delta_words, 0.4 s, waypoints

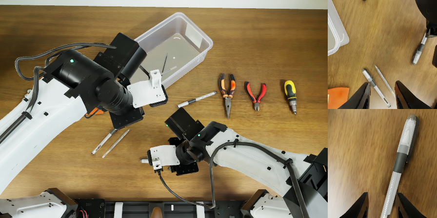R 30 716 98, -38 91 -14, -22 6 97, 29. L -65 549 200, 23 97 10, 35 1 -94, 26. Camera 747, 1 93 36, 100 -1 0

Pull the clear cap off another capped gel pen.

R right 71 up 37 away 44 tipaway 4 cw 27 tipleft 3 open 1 L right 0 tipaway 0 close 1
